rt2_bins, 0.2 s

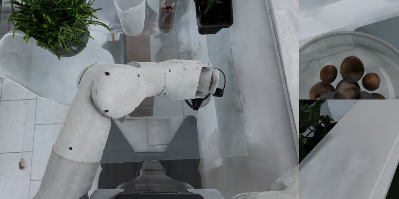R 563 -500 409, 72 41 -56, 50 -87 1, 79. L 358 -196 53, 2 -23 -97, -96 25 -8, 16. Camera 157 12 855, 22 0 -97, 0 -100 0

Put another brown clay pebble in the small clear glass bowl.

0 128 128 128 128 128 128 0 128 128 129 128 128 128 242
